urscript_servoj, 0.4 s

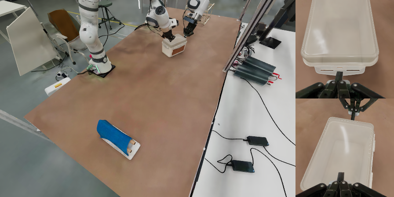R joints 41 21 9 -122 56 165 -80, 430 -12 146, 12 53 -84, 98 -22 0, 0. L joints -8 30 -20 -112 -29 135 115, 508 170 100, -25 -47 -85, -89 45 1, 0. Camera 824 -1098 773, -31 50 -81, 87 50 -3
servoj([0.7130, 0.3630, 0.1646, -2.1313, 0.9753, 2.8821, -1.3913]) # right
rq_move(254) # right
servoj([-0.1329, 0.5315, -0.3576, -1.9555, -0.5061, 2.3496, 2.0010]) # left
rq_move(255) # left

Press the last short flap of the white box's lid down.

servoj([0.7130, 0.3803, 0.1657, -2.1296, 0.9764, 2.8881, -1.3977]) # right
servoj([-0.1492, 0.5391, -0.3636, -1.9599, -0.5077, 2.3741, 1.9869]) # left
